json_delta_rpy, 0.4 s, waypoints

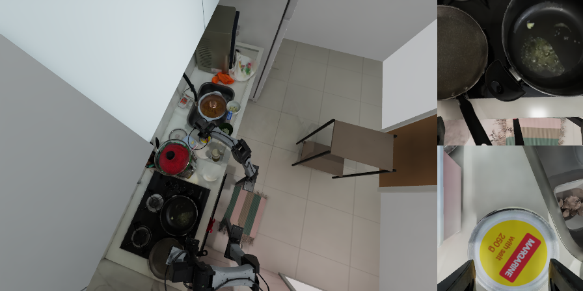R 449 -421 111, 33 -14 -93, -38 -93 0, 53. L 282 270 315, 47 -1 -88, -2 -100 1, 98. Camera 203 -42 1222, 9 -28 -95, -95 -31 0

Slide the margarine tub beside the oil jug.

{"right": {"position": {"x": 65.0, "y": -28.2, "z": -62.7}, "rotation": {"roll": -0.4, "pitch": -0.9, "yaw": 0.0}}, "left": {"position": {"x": -0.1, "y": 0.0, "z": 0.1}}}
